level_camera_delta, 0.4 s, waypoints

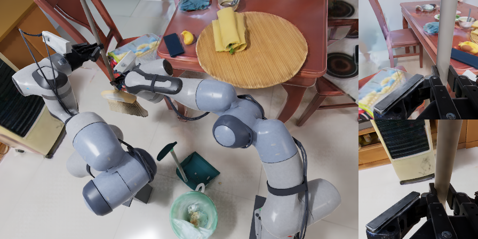R -447 802 704, -89 41 22, 32 20 93, 19. L -428 594 727, 53 29 80, 83 0 -55, 18. Camera 1498, -13 86 50, 99 15 0

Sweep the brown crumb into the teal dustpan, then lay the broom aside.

R499500500501500500481 L500500500500499500487
